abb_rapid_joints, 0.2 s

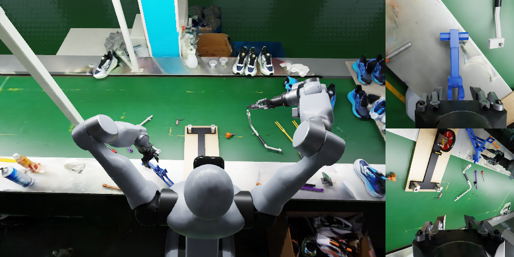R joints -80 -72 11 87 -40 37 72, 494 -231 465, 24 72 -66, -38 69 62, 38. L joints 96 59 -24 -115 148 21 -32, 318 292 121, -11 -15 -98, 78 -63 0, 55. Camera -192 33 1330, 54 2 -84, 3 -100 -1
T_ROB_R: MoveAbsJ [-79.8,-71.8,11.2,86.7,-40.3,36.9,72.0], vmax, fine, tool0;
T_ROB_R: g_MoveTo 37.9;
T_ROB_L: MoveAbsJ [95.7,58.5,-24.3,-115.0,148.5,21.3,-32.1], vmax, fine, tool0;
T_ROB_L: g_MoveTo 55.3;

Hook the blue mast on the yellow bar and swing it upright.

T_ROB_R: MoveAbsJ [-79.9,-72.1,11.3,86.5,-40.3,37.0,71.8], vmax, fine, tool0;
T_ROB_L: MoveAbsJ [95.8,59.0,-24.0,-115.0,148.4,21.4,-31.9], vmax, fine, tool0;
T_ROB_L: g_MoveTo 55.4;
